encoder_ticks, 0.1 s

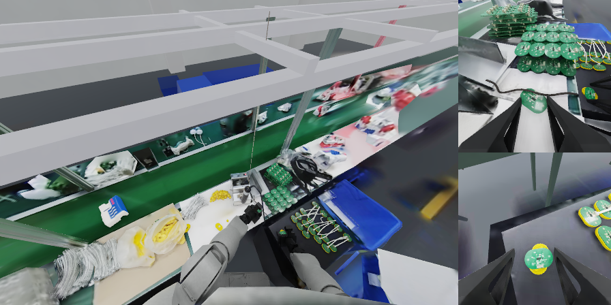R joints 1 -10 7 29 -12 18 10, 390 -309 -105, 72 9 -69, 8 -100 -5, 68. L joints 19 -5 -44 -22 1 -19 10, 511 -142 12, 55 -65 -53, -78 -62 -5, 44. Torso joints -30. Base. Camera 157 60 1028, 65 0 -76, -1 -100 0
2055,1933,2126,2377,1916,2254,2166,68,2260,1987,1544,1793,2062,1829,2164,44,-30,0,0,2048

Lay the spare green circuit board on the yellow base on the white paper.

2106,1929,2123,2475,1915,2211,2157,69,2259,1986,1545,1796,2063,1829,2165,41,-30,0,0,2048
